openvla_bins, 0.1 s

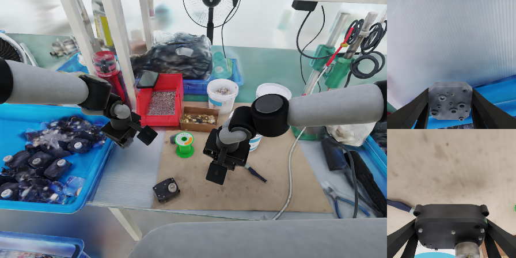R 94 88 562, 7 58 81, -92 -27 27, 68. L -219 38 621, -13 63 77, -43 66 -61, 42. Base. Camera 546, -1 -70 -72

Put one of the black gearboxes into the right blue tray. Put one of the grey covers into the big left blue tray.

128 128 128 128 128 128 74 128 130 127 127 128 128 0 128 128 128
